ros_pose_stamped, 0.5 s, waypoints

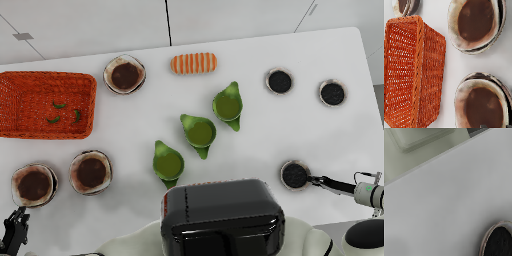R 125 -341 35, 31 53 -79, 38 69 61, 22. L 115 445 116, 73 0 -68, -68 -1 -73, 22. Camera 98 12 1032, 21 -2 -98, -10 -99 0
right_pose: {position: {x: 0.1249, y: -0.3415, z: 0.0349}, orientation: {x: 0.238, y: 0.916, z: 0.311, w: 0.088}}
right_gripper: {position: 0.0223}
left_pose: {position: {x: 0.1147, y: 0.4452, z: 0.1161}, orientation: {x: -0.652, y: 0.644, z: -0.283, w: 0.282}}
left_gripper: {position: 0.0217}

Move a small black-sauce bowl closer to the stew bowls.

right_pose: {position: {x: 0.1254, y: -0.3341, z: 0.0172}, orientation: {x: 0.242, y: 0.915, z: 0.312, w: 0.083}}
right_gripper: {position: 0.0000}
